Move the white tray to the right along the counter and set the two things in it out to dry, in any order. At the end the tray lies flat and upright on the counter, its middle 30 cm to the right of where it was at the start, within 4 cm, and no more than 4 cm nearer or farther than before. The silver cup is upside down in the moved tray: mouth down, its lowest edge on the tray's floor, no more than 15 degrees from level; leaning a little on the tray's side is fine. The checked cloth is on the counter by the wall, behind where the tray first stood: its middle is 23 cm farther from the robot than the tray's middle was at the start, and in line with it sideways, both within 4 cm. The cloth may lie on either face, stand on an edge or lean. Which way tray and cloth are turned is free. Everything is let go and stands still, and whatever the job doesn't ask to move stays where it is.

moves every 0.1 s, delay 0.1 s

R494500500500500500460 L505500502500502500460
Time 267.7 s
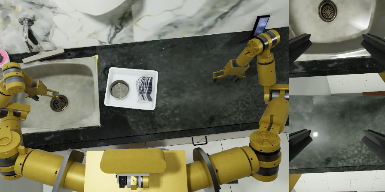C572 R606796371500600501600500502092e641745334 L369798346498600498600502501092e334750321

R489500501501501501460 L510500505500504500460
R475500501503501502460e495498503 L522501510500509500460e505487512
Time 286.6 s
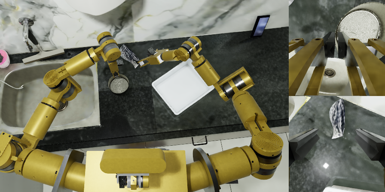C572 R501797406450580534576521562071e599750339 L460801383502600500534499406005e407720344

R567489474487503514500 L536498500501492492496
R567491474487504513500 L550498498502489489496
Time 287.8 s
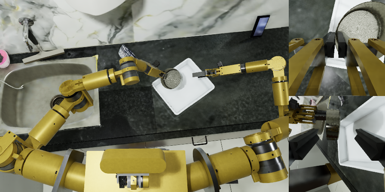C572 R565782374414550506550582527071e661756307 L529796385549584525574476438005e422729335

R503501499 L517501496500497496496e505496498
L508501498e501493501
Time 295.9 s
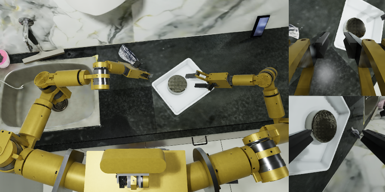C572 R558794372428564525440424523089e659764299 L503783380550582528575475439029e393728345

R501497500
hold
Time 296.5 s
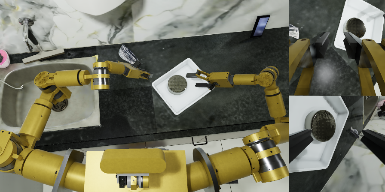C572 R558793372428564525440424523089e660763300 L503783380550582528575475439029e393728345

hold
hold
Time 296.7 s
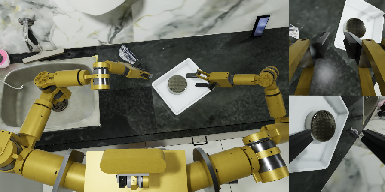C572 R558793372428564525440424523089e660763300 L503783380550582528575475439029e393728345

hold
hold
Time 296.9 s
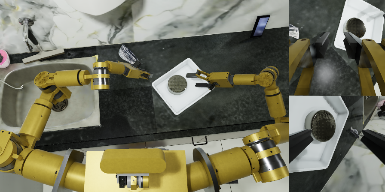C572 R558793372428564525440424523089e660763300 L503783380550582528575475439029e393728345

hold
hold
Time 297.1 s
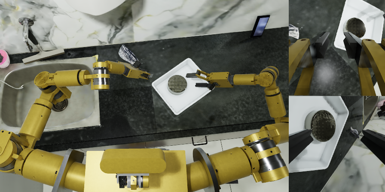C572 R558793372428564525440424523089e660763300 L503783380550582528575475439029e393728345

hold
hold
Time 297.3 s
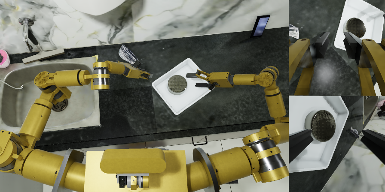C572 R558793372428564525440424523089e660763300 L503783380550582528575475439029e393728345

done
